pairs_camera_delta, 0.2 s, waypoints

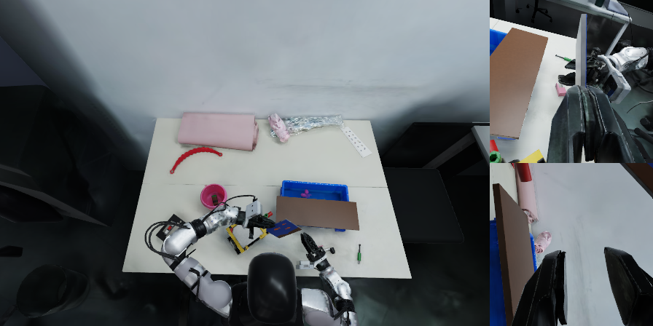R 225 278 956, -50 -81 30, 10 -40 -91, 31. L 96 215 877, 96 23 16, -5 72 -69, 4. Camera 1146, -1 -47 -88

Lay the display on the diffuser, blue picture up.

R: position x=-17 y=+5 z=-6 rotation rx=+6.7 ry=+1.7 rz=-9.3 grip=+1 | L: position x=-4 y=-5 z=+7 rotation rx=-11.1 ry=+1.9 rz=-1.0 grip=-4
